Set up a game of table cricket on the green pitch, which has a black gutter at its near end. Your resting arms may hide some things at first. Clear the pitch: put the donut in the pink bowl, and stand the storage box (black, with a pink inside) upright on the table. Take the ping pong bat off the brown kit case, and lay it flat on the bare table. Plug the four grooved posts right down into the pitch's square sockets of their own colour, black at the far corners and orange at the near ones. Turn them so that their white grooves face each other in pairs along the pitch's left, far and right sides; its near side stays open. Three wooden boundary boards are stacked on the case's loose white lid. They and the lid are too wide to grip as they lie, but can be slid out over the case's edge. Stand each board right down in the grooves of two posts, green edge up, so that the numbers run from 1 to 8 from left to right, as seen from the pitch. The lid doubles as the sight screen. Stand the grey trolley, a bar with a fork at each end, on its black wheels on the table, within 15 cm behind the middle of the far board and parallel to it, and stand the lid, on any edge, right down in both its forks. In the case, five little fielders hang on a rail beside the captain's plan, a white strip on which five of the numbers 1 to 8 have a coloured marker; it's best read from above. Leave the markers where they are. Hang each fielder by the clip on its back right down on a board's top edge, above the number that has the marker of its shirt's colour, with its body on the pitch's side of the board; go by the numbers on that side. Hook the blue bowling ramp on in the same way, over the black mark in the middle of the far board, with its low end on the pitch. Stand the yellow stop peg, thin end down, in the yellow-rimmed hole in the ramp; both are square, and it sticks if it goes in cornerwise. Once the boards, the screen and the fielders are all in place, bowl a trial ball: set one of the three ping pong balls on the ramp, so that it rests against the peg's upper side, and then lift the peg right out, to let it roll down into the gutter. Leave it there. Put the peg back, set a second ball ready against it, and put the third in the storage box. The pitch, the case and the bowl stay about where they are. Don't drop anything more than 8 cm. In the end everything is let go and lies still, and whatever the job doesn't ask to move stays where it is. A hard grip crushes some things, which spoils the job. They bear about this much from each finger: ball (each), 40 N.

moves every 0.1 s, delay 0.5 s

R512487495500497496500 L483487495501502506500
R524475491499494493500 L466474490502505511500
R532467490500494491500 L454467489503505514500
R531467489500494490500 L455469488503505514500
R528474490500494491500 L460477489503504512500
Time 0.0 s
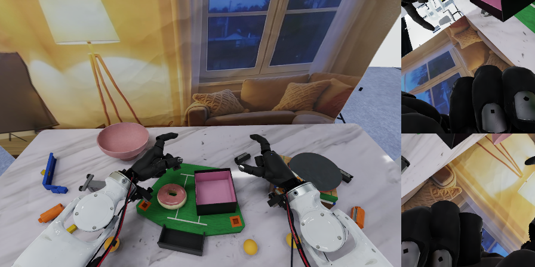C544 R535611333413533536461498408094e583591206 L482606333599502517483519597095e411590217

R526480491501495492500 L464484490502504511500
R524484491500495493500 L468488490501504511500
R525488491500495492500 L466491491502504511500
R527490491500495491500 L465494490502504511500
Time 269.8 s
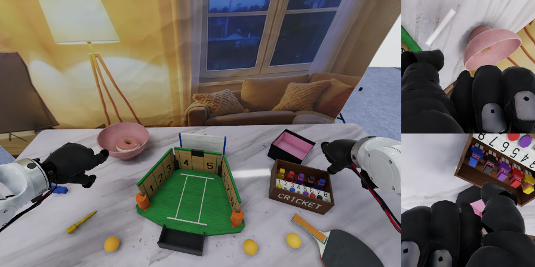C544 R596611327500600499444499417027e620544222 L425604322514596526512473595032e372543212

R501498500
R501498501
R501498501
R501498501
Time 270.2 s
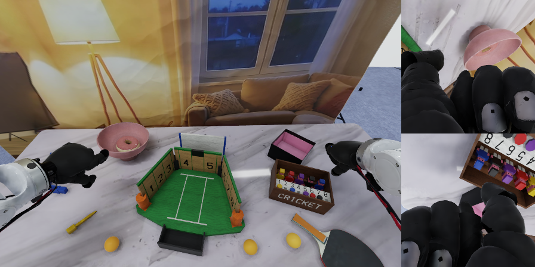C544 R598611326500600500444500417027e621543220 L425604322514596526512473595032e372543212

R501498501
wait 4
R501510503496495496496
R502521505493490492500
R500528506491488491500
R501527506492489491500
R500517504495493495500
R499515501497496497500
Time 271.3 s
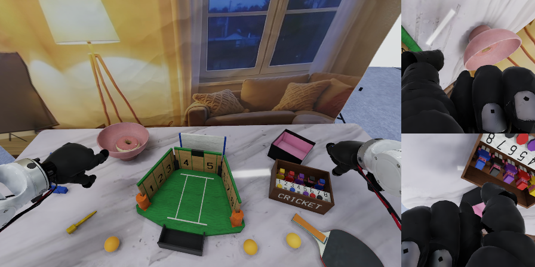C544 R599611326504600498446501416027e620544222 L425604322514596526512473595032e372543212

R500514502498497498500
R498515501498497499500
R499512501498498498500
R498511500498498498500
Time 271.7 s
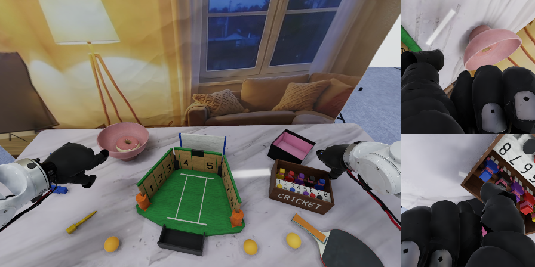C544 R600621328516598490459497409026e618548226 L425604322514596526512473595032e372543212

R498510500
R498509500499498499500
R498510500
R498509500498498500500
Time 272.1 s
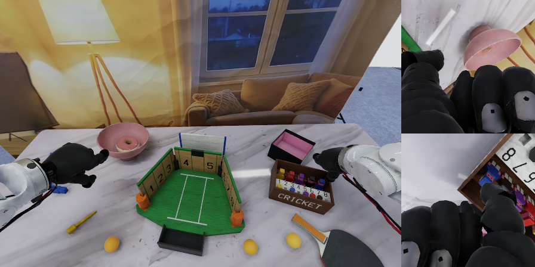C544 R601625329520597488462496407026e616550228 L425604322514596526512473595032e372543212

R498506499
R499503499
R498502499
R498502499
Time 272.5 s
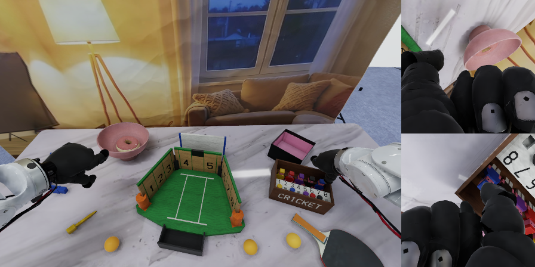C544 R601628330522597487464496407026e615551229 L425604322514596526512473595032e372543212

R498502499
R498502499
R498502500
hold
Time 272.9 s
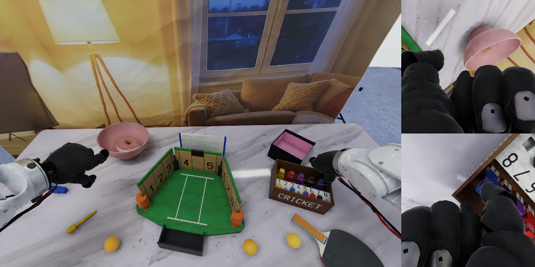C544 R601629329522597486465495406026e615552230 L425604322514596526512473595032e372543212

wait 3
R501503500
R500506500
R500508500
R500508500
R500506500
R500506500500501499500
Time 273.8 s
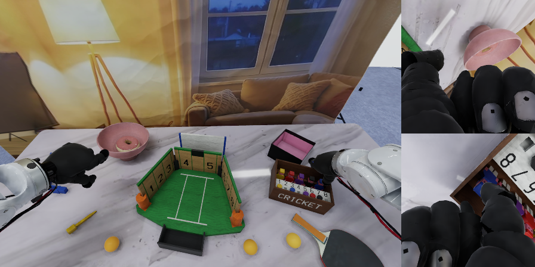C544 R600630329522597486465495406026e615552230 L425604322514596526512473595032e372543212

R500507500
R499508500
R500500500
R500500500
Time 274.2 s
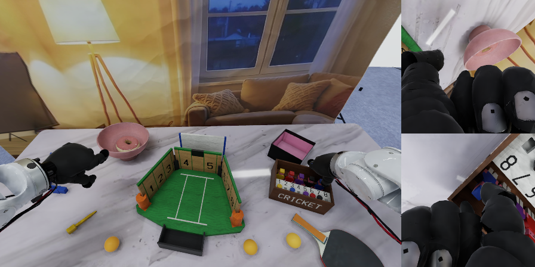C544 R600632330522597486465494406026e614553230 L425604322514596526512473595032e372543212

R500499499
hold
hold
R500502499
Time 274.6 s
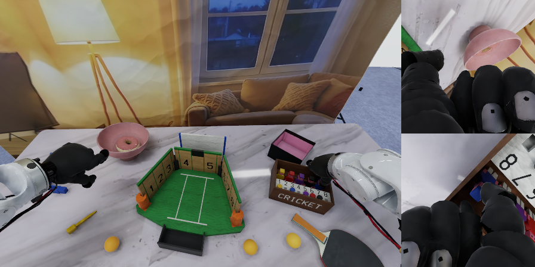C544 R600633330523596487465495407025e614554231 L425604322514596526512473595032e372543212

R500505499
R500507499
R500500500
R500500500
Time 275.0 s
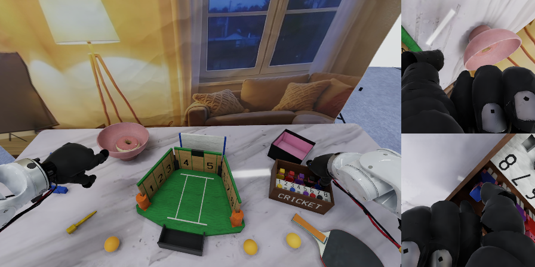C544 R600633330523596486465495407025e613554231 L425604322514596526512473595032e372543212

hold
hold
hold
hold
R500503500504497499494
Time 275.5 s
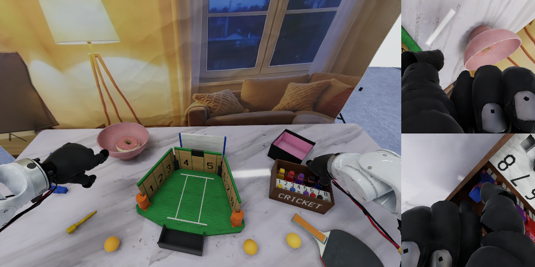C544 R600634330523596486465495407024e613554231 L425604322514596526512473595032e372543212

R500506500508494498494
R500500500500500500500
R500500500500500500500
R499496506504498500500
hold
R502502498502499499500
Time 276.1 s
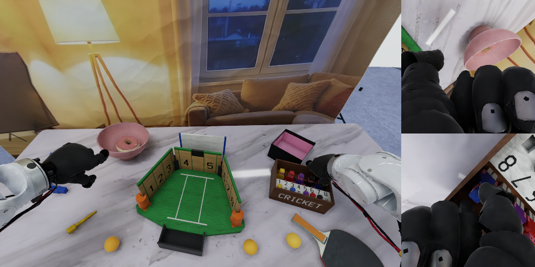C544 R600635331525597493469501405019e614555230 L425604322514596526512473595032e372543212

R502504496503498498500
R502505495501498498500
R501504496
R501501498
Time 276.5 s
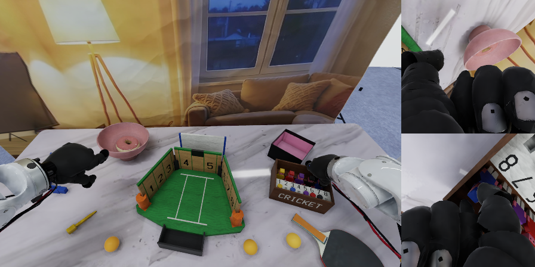C544 R600635331524597493469501405019e614555229 L425604322514596526512473595032e372543212

hold
hold
hold
R501500499500500500482
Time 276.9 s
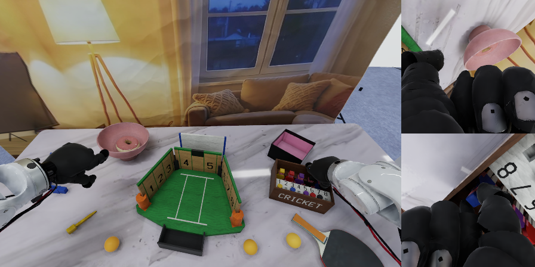C544 R600636330526596496471504404019e614555229 L425604322514596526512473595032e372543212

R501500500500500500482
R500500500501500500490
R500500500500500500490
R501500500500500500490
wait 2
